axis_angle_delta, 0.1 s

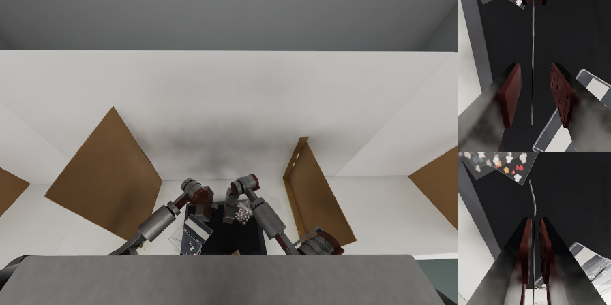R 382 -3 90, 1 14 -99, -100 8 0, 6. L 388 72 93, -2 -29 -96, -100 9 0, 25. Base. Camera 63 -3 970, 66 -1 -75, -1 -100 1

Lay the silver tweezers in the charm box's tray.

right position: 0.0 0.0 0.0; gripper: 0.0
left rotation: -0.69 0.13 0.72 0.1; gripper: 2.0
base: 0.0 0.0 0.0
